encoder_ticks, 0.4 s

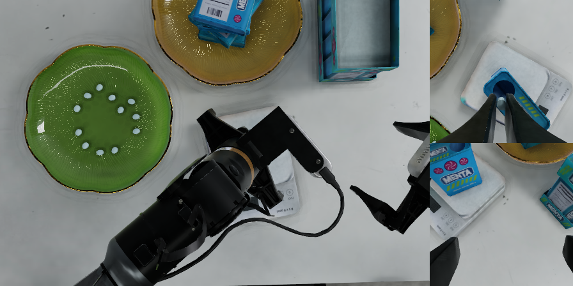R joints -20 73 -40 47 59 -98, 259 -242 157, 37 52 -77, 81 -59 -1, 99. L joints -50 110 -95 -2 60 3, 284 -65 152, 19 -25 -95, -80 -61 0, 7. Camera 288 -29 805, 0 2 -100, -4 -100 -2
1818,2880,1590,2582,2718,930,99,1478,3300,969,2029,2725,2077,7

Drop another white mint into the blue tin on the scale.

1818,2880,1590,2582,2718,930,100,1469,3306,962,2037,2705,2060,3
